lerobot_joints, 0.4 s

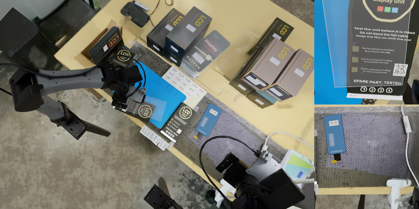R joints -12 78 99 -83 -7 -11, 283 -350 313, 48 2 -88, 2 -100 -1, 98. L joints -30 95 65 -53 5 38, 265 141 75, 5 -12 -99, -93 -37 0, 98. Camera 153 -111 924, 19 14 -97, 63 -78 1
{"right_j1.pos": -12.2, "right_j2.pos": 77.9, "right_j3.pos": 98.8, "right_j4.pos": -82.9, "right_j5.pos": -7.0, "right_j6.pos": -11.3, "right_grip.pos": 100, "left_j1.pos": -29.8, "left_j2.pos": 95.5, "left_j3.pos": 65.2, "left_j4.pos": -53.4, "left_j5.pos": 4.7, "left_j6.pos": 37.9, "left_grip.pos": 100}

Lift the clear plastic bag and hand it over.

{"right_j1.pos": -12.2, "right_j2.pos": 77.9, "right_j3.pos": 98.8, "right_j4.pos": -82.9, "right_j5.pos": -7.0, "right_j6.pos": -11.3, "right_grip.pos": 100, "left_j1.pos": -30.9, "left_j2.pos": 95.4, "left_j3.pos": 61.7, "left_j4.pos": -48.5, "left_j5.pos": 4.9, "left_j6.pos": 37.1, "left_grip.pos": 100}
